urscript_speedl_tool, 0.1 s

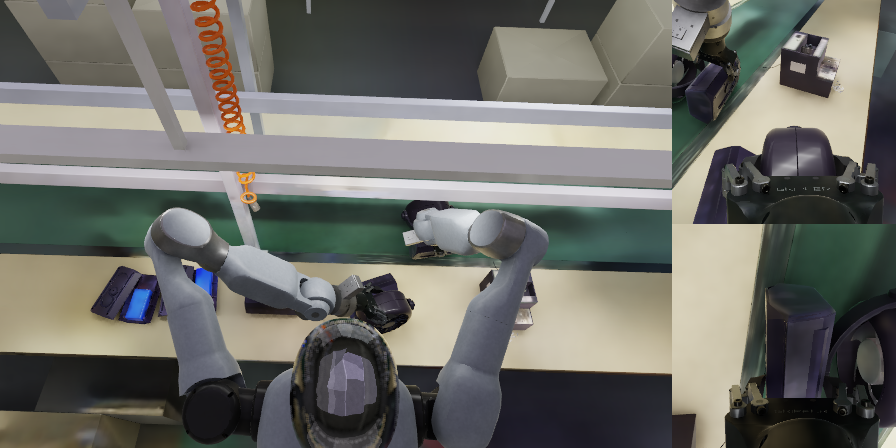R 386 1244 670, 33 89 32, -19 -27 94, 65. L 183 1143 412, 72 66 20, 34 -8 -94, 79. Camera 1341, 2 86 51, 100 -2 0

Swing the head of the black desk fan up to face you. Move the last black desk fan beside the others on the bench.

speedl(in_tool([0.001, -0.006, -0.009, -0.01, 0.01, -0.03]), a=5) # right
rq_move(192) # right
speedl(in_tool([0.024, 0.001, -0.020, 0.04, -0.01, 0.07]), a=5) # left
rq_move(162) # left
